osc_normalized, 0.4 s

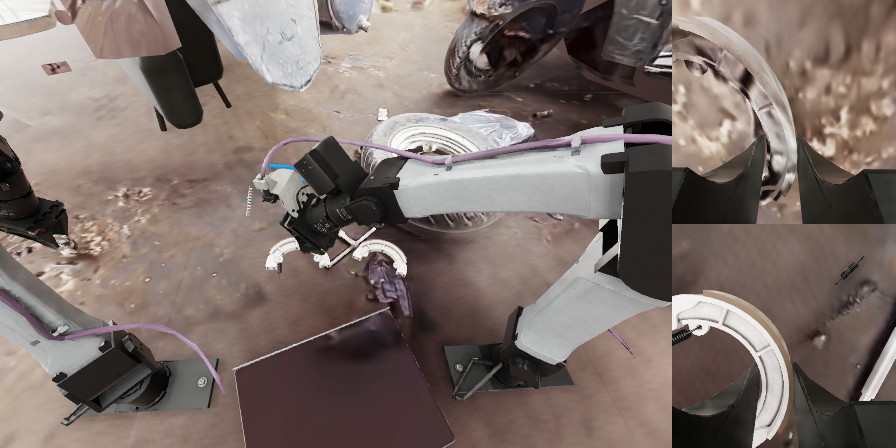R 227 47 89, 25 61 -75, 93 -37 1, 24. L 280 587 49, -5 38 -92, 99 -9 -9, 23. Camera -81 10 551, 61 -5 -79, -5 -100 2

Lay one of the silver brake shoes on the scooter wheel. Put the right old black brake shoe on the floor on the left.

[0.114, -0.248, 0.107, 0.047, -0.038, -0.098, 1.00, -0.061, -0.085, 0.021, -0.002, -0.002, -0.086, 1.00]
